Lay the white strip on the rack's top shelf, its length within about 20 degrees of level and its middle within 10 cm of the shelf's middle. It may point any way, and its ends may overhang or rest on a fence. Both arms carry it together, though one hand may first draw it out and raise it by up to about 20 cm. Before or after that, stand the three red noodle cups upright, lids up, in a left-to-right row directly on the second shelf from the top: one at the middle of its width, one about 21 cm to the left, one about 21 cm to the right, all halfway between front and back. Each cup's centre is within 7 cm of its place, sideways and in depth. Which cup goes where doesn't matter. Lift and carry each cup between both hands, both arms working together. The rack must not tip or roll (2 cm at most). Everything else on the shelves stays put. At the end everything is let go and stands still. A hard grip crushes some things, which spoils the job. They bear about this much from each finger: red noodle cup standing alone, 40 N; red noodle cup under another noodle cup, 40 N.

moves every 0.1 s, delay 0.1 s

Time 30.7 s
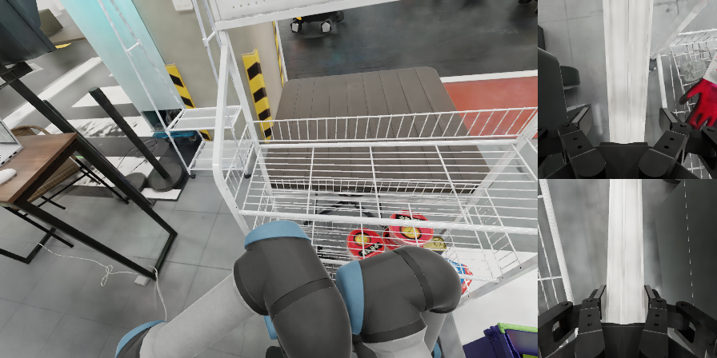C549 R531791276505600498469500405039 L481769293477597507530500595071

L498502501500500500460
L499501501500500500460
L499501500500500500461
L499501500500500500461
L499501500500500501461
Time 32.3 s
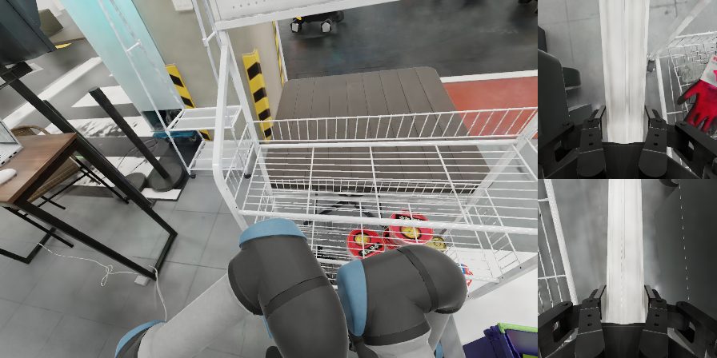C549 R532786276505600498469500405039 L480766293477597507530500595039

R503474500 L502475499
R503474500499499498490 L502475499
R503474500 L502475499
R503473500 L502475499499500498490
R503473500 L502475499
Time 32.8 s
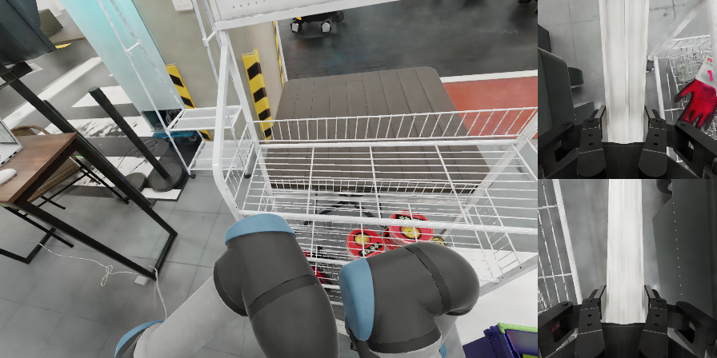C549 R532779276506600498470500405039 L481759293478597507530500595039

R503473499 L502475499
R503473500500500498490 L502475499
R504473500 L502475499500499498490
R503476500 L502478500
R503477500 L502478499
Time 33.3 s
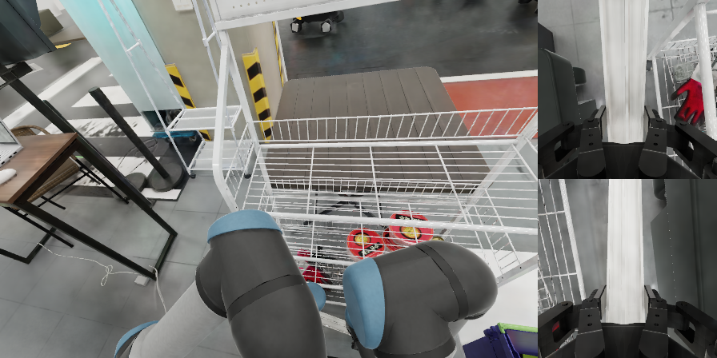C549 R533771276507600497470500405039 L481752293479598506530500596039

R503477500500499498490 L502477499
R503476500 L502476499499500498490
R503475499 L502476499
R503474499 L502475499
R503474499 L502475499
